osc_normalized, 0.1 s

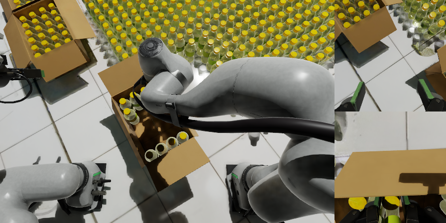R 370 20 172, 1 0 -100, -87 -49 -1, 37. L 349 446 403, 48 1 -88, 1 -100 0, 91. Camera 59 -45 929, 28 4 -96, 1 -100 -4

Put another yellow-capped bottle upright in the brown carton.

[-0.001, 0.000, 0.010, 0.000, 0.000, 0.000, 0.16, 0.000, 0.000, 0.000, 0.000, 0.000, 0.000, -1.00]
